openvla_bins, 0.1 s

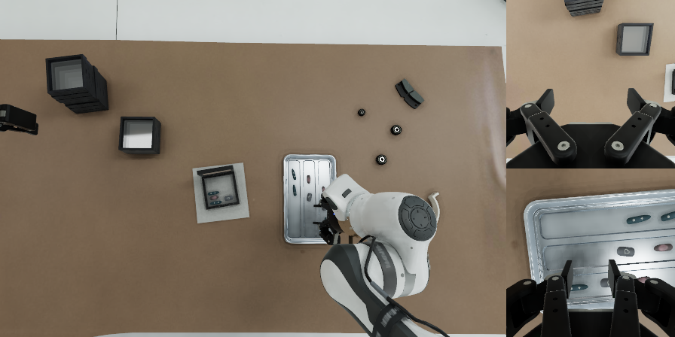R 168 119 834, -27 12 96, 9 -98 15, 40. L -429 -68 577, -1 12 99, 100 0 1, 88. Camera 886, 3 -15 -99

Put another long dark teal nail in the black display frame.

131 129 131 128 127 125 116 128 128 128 128 128 128 255
